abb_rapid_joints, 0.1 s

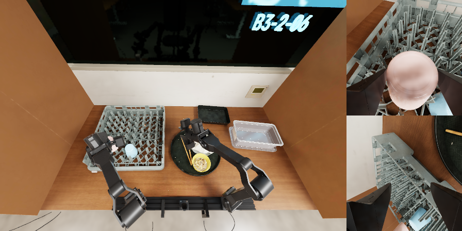R joints 32 90 61 -9 -9 97, 369 15 185, 59 54 -60, -59 -23 -78, 52. L joints 42 70 50 -22 14 14, 292 449 189, 69 29 -66, 38 -93 -1, 59. Camera -77 79 901, 63 -2 -78, 0 -100 2
T_ROB_R: MoveAbsJ [31.7,89.6,61.0,-9.0,-8.8,96.5], vmax, fine, tool0;
T_ROB_R: g_MoveTo 52.1;
T_ROB_L: MoveAbsJ [41.8,70.0,49.5,-21.9,14.1,13.5], vmax, fine, tool0;
T_ROB_L: g_MoveTo 58.9;

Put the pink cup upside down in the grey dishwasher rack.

T_ROB_R: MoveAbsJ [31.5,97.0,71.0,-22.5,-4.4,96.7], vmax, fine, tool0;
T_ROB_R: g_MoveTo 51.9;
T_ROB_L: g_MoveTo 47.8;
